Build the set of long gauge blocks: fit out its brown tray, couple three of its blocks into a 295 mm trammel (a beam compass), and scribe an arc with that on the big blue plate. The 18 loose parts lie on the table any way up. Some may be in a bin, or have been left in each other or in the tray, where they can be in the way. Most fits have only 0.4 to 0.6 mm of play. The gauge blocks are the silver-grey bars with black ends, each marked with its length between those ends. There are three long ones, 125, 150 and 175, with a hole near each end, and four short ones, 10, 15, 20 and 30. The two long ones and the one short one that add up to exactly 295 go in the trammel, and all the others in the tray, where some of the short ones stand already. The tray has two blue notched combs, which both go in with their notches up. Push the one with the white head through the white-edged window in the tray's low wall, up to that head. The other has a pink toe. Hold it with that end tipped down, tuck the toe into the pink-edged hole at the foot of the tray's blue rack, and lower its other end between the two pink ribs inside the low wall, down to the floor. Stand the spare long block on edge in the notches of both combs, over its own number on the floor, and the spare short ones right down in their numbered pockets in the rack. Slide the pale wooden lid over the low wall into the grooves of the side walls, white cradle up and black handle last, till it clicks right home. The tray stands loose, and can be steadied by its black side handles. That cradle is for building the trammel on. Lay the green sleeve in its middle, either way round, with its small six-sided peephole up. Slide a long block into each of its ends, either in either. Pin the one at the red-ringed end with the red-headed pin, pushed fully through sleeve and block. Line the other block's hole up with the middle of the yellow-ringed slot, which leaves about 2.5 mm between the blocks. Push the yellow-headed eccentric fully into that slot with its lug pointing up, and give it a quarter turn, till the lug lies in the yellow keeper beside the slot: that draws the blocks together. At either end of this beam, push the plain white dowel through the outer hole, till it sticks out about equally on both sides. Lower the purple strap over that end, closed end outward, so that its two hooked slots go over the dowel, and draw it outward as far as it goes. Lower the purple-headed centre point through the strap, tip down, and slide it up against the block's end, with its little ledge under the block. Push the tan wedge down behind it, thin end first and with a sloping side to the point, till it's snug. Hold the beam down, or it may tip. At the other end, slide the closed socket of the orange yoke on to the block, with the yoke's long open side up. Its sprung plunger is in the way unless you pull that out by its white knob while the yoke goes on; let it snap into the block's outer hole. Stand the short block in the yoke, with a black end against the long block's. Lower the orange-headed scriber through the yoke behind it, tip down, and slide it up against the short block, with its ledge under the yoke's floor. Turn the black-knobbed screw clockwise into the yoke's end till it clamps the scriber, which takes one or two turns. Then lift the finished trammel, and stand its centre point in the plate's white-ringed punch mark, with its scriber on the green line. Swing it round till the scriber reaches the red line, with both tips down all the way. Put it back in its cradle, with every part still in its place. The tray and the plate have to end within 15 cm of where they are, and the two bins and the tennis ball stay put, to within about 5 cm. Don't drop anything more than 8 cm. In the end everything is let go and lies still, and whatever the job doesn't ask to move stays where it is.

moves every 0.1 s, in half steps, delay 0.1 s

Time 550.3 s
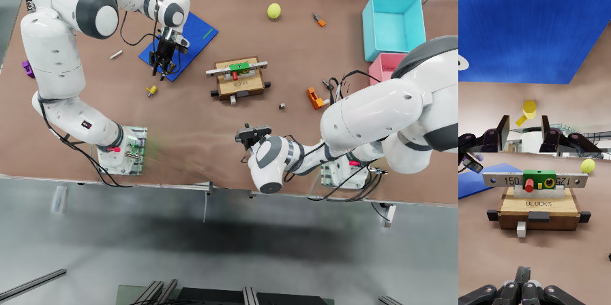C577 R526732329485561578598500520001e608599297 L419748394457564436584500445040e410617367

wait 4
L491512485
L486522473500502498500
L482526467
L480534463
